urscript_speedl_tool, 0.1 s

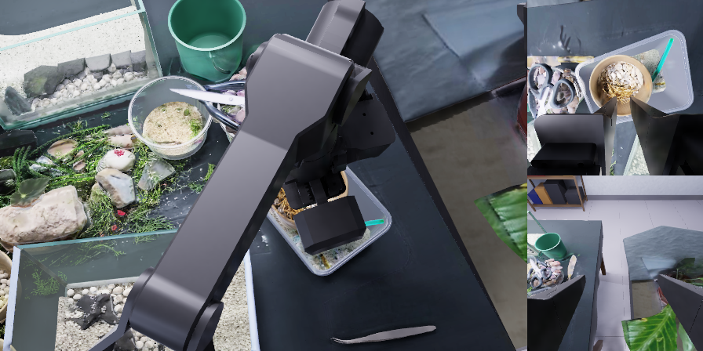R 286 437 388, -26 64 73, 94 0 34, 86. L 45 602 280, 7 99 15, 31 12 -94, 15. Camera 718, 0 91 43, 100 0 0

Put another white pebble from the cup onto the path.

speedl(in_tool([0.000, 0.000, 0.000, 0.00, 0.00, 0.00]), a=5) # right
rq_move(0) # right
speedl(in_tool([0.020, 0.007, 0.021, 0.00, 0.01, -0.24]), a=5) # left
rq_move(210) # left
